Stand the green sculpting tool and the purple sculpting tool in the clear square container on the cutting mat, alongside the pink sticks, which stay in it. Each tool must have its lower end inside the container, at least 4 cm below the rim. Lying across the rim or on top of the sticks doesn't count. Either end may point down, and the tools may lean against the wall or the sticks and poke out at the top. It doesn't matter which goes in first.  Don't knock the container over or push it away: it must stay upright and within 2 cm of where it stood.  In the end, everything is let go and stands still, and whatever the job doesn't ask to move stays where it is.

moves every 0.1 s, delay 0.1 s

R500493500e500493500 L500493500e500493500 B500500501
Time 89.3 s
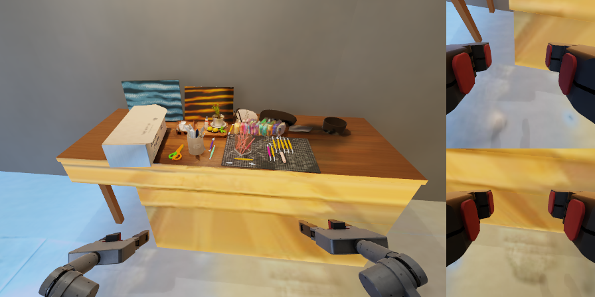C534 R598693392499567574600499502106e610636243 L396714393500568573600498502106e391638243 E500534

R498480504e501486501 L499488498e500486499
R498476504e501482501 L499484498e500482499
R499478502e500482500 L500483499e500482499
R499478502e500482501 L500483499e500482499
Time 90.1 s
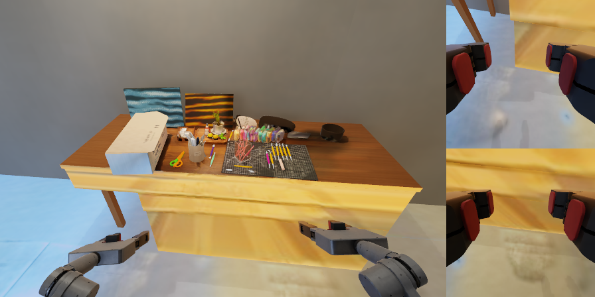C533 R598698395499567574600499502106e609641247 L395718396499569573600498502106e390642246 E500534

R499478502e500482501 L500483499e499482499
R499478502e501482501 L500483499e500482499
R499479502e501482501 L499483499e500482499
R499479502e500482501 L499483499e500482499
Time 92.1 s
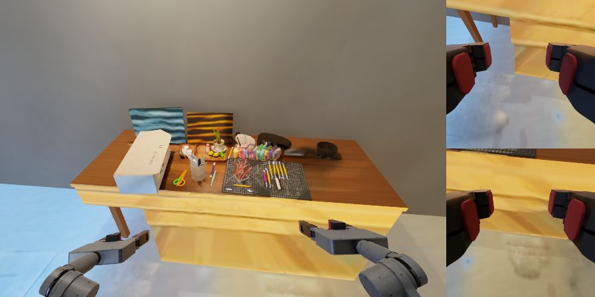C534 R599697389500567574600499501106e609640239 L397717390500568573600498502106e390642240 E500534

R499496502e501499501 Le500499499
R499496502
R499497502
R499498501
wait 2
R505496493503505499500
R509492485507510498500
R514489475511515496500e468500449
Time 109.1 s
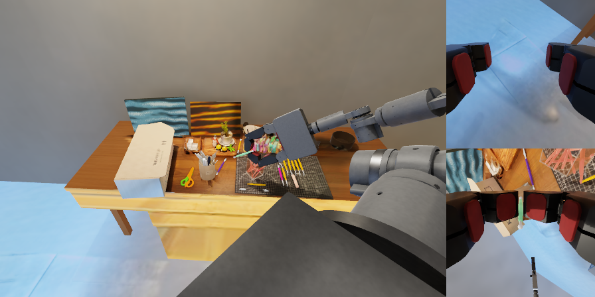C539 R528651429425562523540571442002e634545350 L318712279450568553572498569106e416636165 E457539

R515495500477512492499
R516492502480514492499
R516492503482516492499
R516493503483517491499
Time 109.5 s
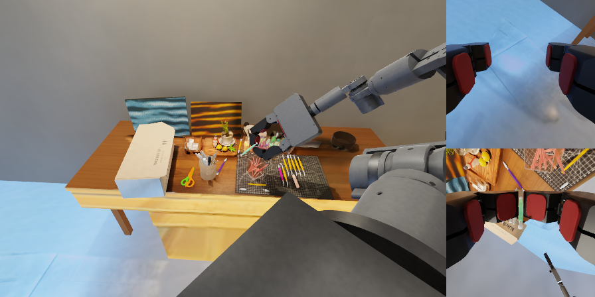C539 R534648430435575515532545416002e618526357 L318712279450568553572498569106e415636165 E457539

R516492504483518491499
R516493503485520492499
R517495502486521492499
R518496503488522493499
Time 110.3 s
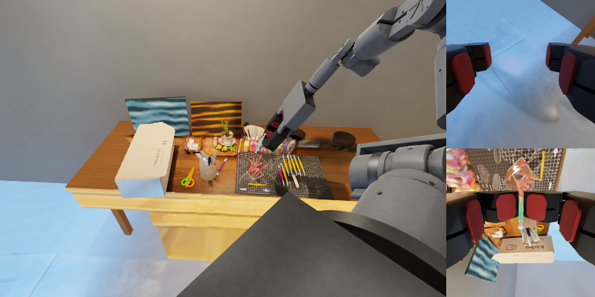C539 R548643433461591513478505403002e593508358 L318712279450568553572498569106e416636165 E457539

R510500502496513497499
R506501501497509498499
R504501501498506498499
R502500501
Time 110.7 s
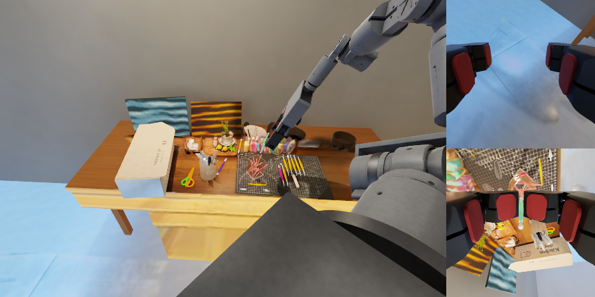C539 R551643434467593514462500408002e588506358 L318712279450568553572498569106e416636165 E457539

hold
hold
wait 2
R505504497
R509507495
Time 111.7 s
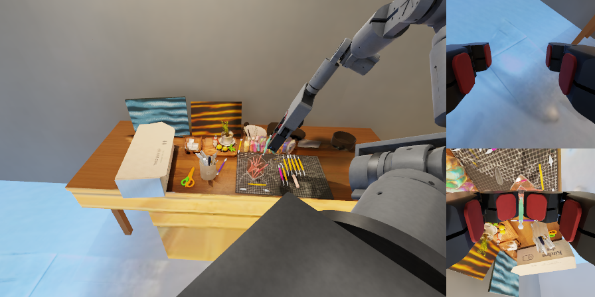C539 R554647433468594514460500408002e588506358 L318712279450568553572498569106e416636165 E457539

R498518500
R497519501
R497521501
R497521501
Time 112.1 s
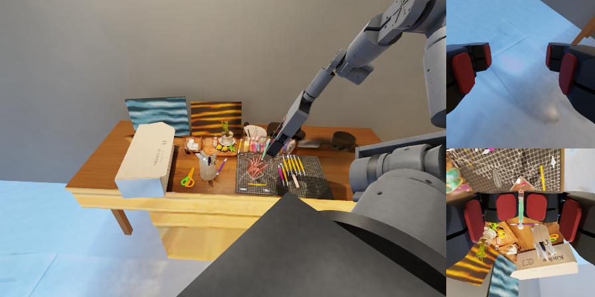C539 R554655433468594514460500408002e589510361 L318712279450568553572498569106e416636165 E457539

R498520501
R498518501
R498515501
R498513501
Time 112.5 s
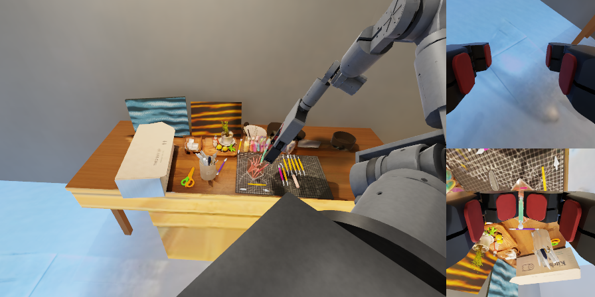C539 R552663433468594514460500408002e588514365 L318712279450568553572498569106e416636165 E457539

R499509500
R500506500
R500503500
hold
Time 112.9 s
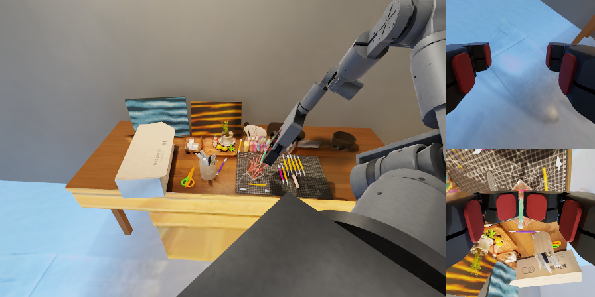C539 R552666433468594514460500408002e588516366 L318712279450568553572498569106e416636165 E457539

hold
hold
R500493500500500501540
R501486500500500501540
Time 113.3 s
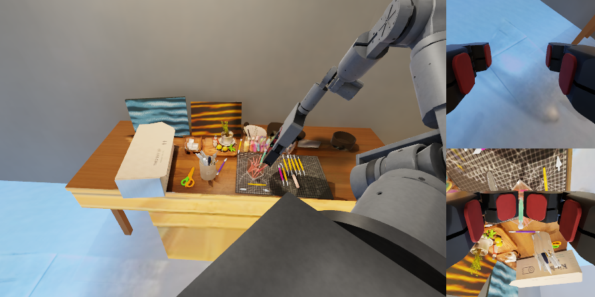C539 R552666433468594514460500408004e588516366 L318712279450568553572498569106e416636165 E457539

R502483499500500500540
R503483499500500500540
R502478499500500500526
R503475498500500500490
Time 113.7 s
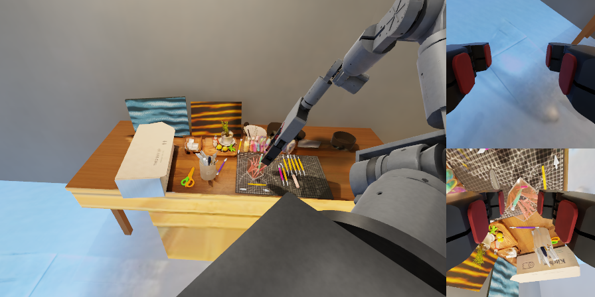C539 R553659433467593514460500408067e589513363 L318712279450568553572498569106e416636165 E457539

R496482497504492498500
R489491495507485497488
R484495493511481497500
R482497490513478496507
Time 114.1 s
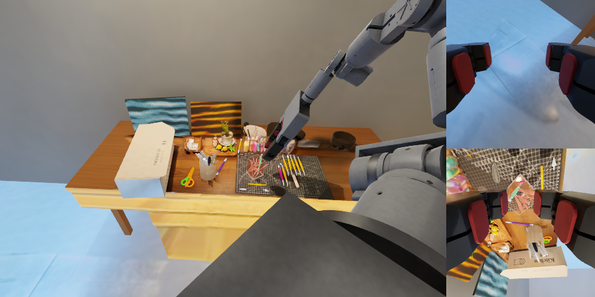C539 R551653431468593516474507404057e590508359 L318712279450568553572498569106e416636165 E457539

R482498492515477496500
R480500491515477497510
R480501493516479498500
R481503492517479498500
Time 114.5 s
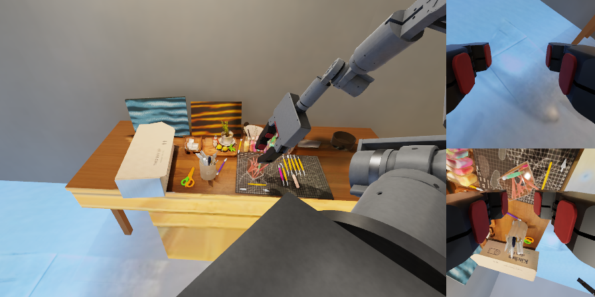C539 R542653427466591525508529405049e599505353 L318712279450568553572498569106e416636165 E457539

R480504493518479498511
R480505493518480498500
R480506494519481499500
R480507495520482499512
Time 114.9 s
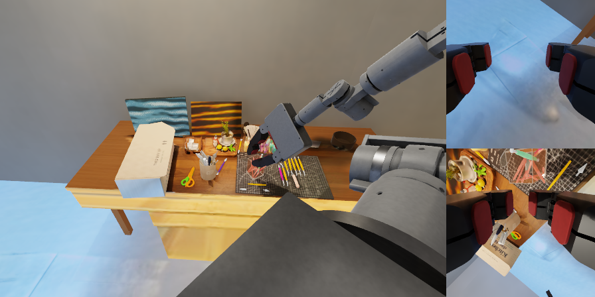C539 R534655424460584536536551422048e615514351 L318712279450568553572498569106e416636165 E457539

R481509496521483498500
R480509497522483498500
R480510498523485498511
R480512499523486498500
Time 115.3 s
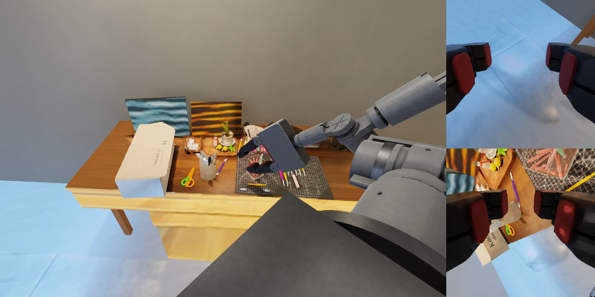C539 R526659423452572550555569453057e630536350 L318712279450568553572498569106e415636165 E457539

R481513500524487497500
R481513500524489496512
R482514502524492495500
R482514503525493493500
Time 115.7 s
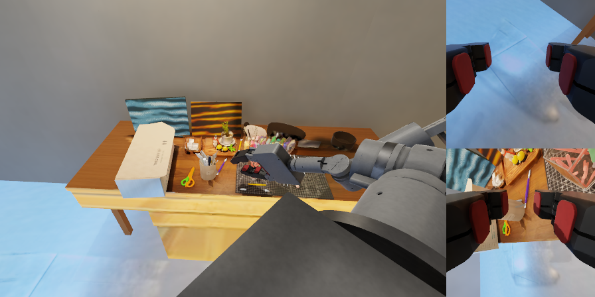C539 R519665423445555563565576490049e636565347 L318712279450568553572498569106e415636165 E457539

R484514506525494491510
R483514506525495491500
R484514506524497489500
R485514506524498487510
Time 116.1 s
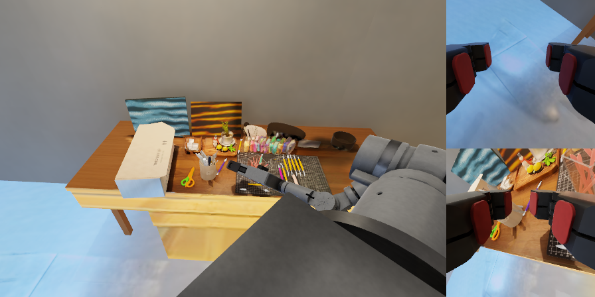C539 R513672426447537576575563522049e630593340 L318712279450568553572498569106e415636165 E457539

R486514508523498485500
R486514509522499484500
R488512509518500485511
R489511508516500485505
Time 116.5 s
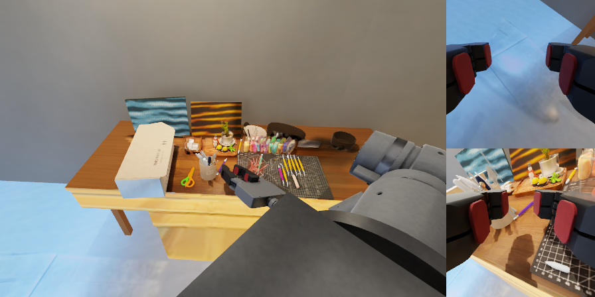C539 R508679429452523585585534539057e617612335 L318712279450568553572498569106e416636165 E457539

R492509508513500487500
R494507507510500490512
R495506505507499492500
R495504503505499493500
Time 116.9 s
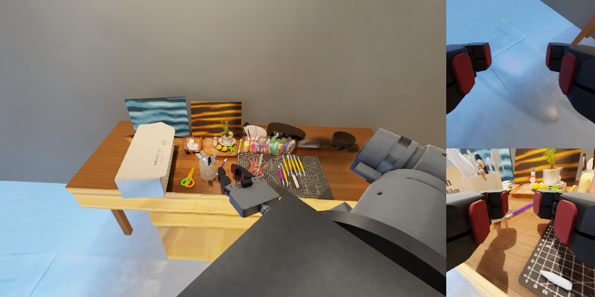C539 R506683433455516588589511544048e607620333 L318712279450568553572498569106e416636165 E457539

R497502502504500495512
R498502502503500497500
hold
R499500500500500500512
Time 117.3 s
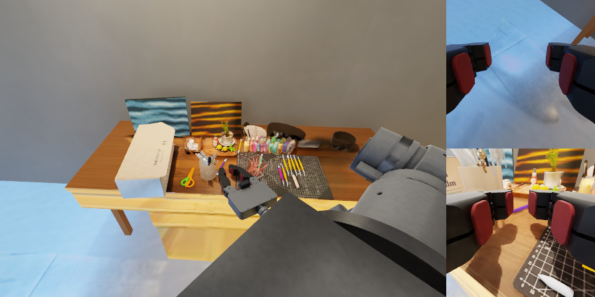C539 R505684434456515589590502544048e604621333 L318712279450568553572498569106e416636165 E457539

hold
hold
R500499500500500500510
hold
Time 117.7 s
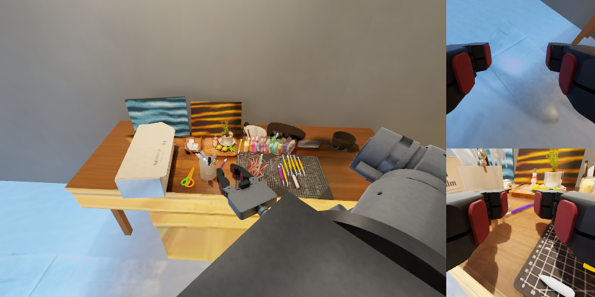C539 R505684434456515589590502544058e604621333 L318712279450568553572498569106e416636165 E457539

hold
R500500499500500500512
hold
hold
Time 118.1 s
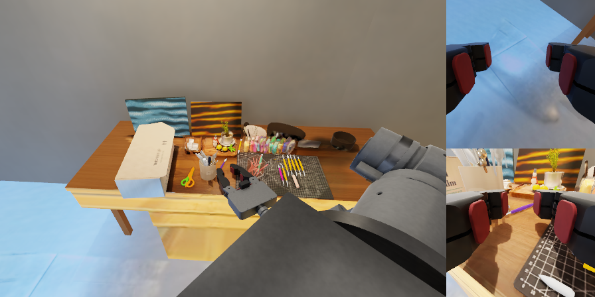C539 R505684434456515589590502544048e604621333 L318712279450568553572498569106e416636165 E457539

R500500500500500500511
hold
hold
R500499500500500500511
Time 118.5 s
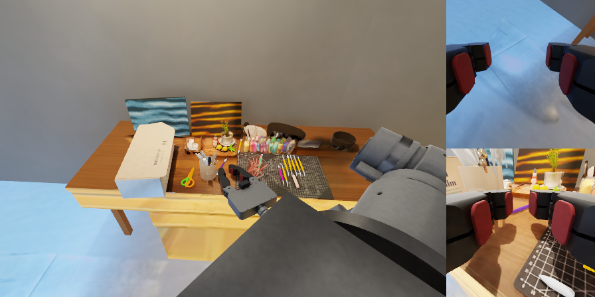C539 R505684434456515589590502544048e604621333 L318712279450568553572498569106e416636165 E457539

hold
hold
R500500500500500500511
R500500500500500500505
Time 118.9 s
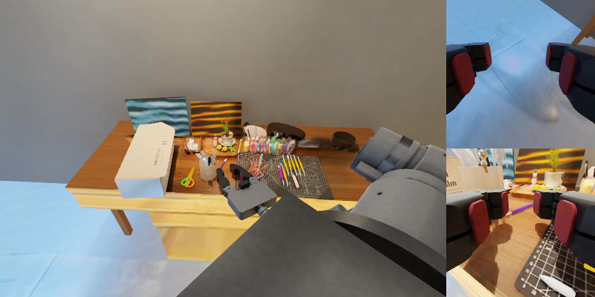C539 R504684434456515588590502544057e604621333 L318712279450568553572498569106e416636165 E457539

hold
R500500500500500500508
R500500500500500500507
hold
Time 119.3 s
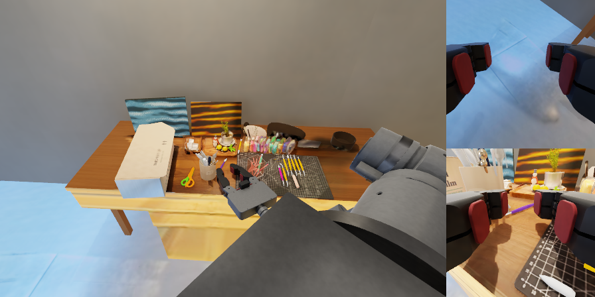C539 R504684434456515588590502544052e604621333 L318712279450568553572498569106e416636165 E457539

R500500500500500500507
R500500500500500500508
hold
R500499500500500500507
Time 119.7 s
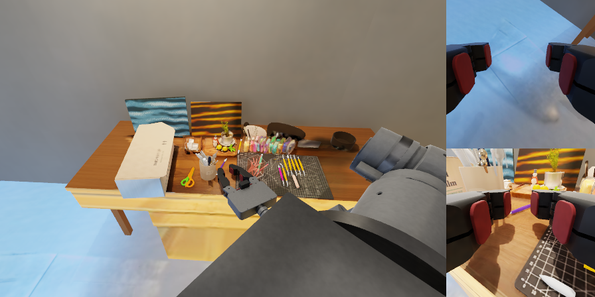C539 R504684434456515588590502544048e604621333 L318712279450568553572498569106e416636165 E457539

R500500500500500500508
hold
R499499500500500500507
R500499500500500500507
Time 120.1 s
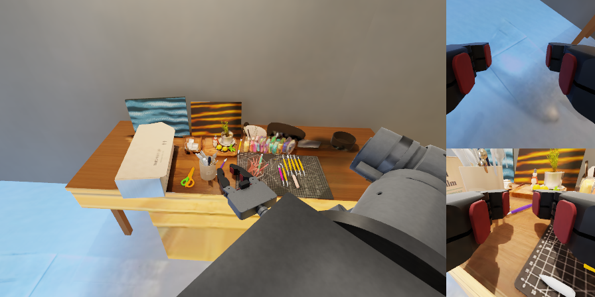C539 R504684434456515589590502544055e604621333 L318712279450568553572498569106e416636165 E457539

hold
R500500500500500500508
R500500500500500500508
hold
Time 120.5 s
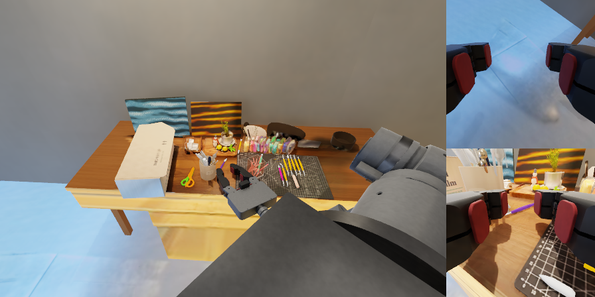C539 R504684434456515589590502544052e604621333 L318712279450568553572498569106e416636165 E457539

R500500500500500500507
R500500500500500500506
hold
R500500500500500500507
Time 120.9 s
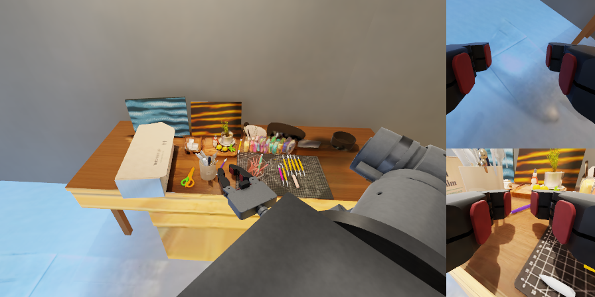C539 R504684434456515589590502544048e604621333 L318712279450568553572498569106e416636165 E457539

R500500500500500500507
hold
R500499500500500500507
R500499500500500500509
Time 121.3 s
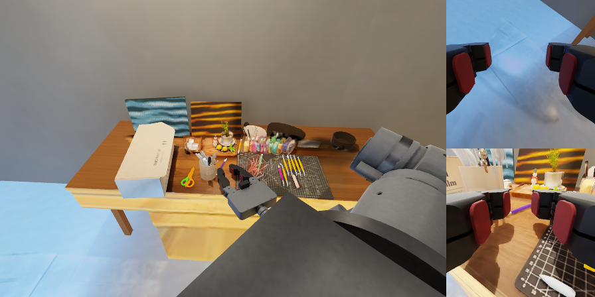C539 R504684434456515589590502544054e604621333 L318712279450568553572498569106e416636165 E457539

hold
R500500500500500500507
R500500500500500500509
hold
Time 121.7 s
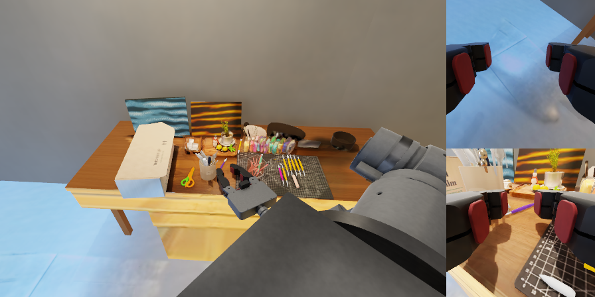C539 R504684434456515589590502544054e604621333 L318712279450568553572498569106e416636165 E457539

hold
R500500500500500500513
hold
hold
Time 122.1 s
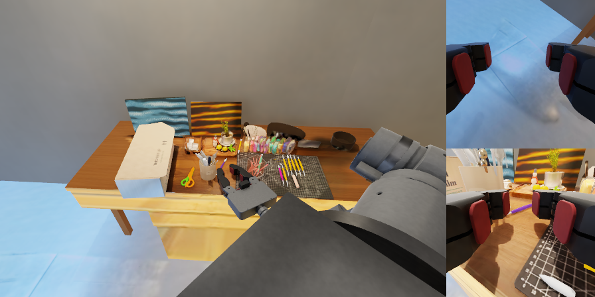C539 R504684434456515589590502544047e604621333 L318712279450568553572498569106e416636165 E457539

R500499500500500500514
hold
hold
R500500500500500500514
